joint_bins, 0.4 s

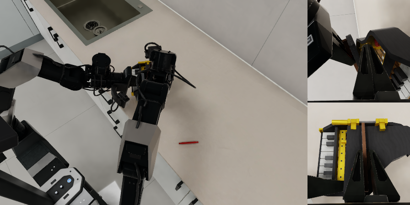R joints 26 129 -125 34 15 -12, 488 -58 140, 57 59 -58, 71 -70 -1, 5. L joints -42 123 -85 -25 1 93, 440 -61 120, 70 -66 -27, -20 19 -96, 0. Camera 96 -385 750, 40 33 -85, 63 -77 -1

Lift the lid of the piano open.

128 128 128 128 128 128 0 128 131 123 131 128 128 0
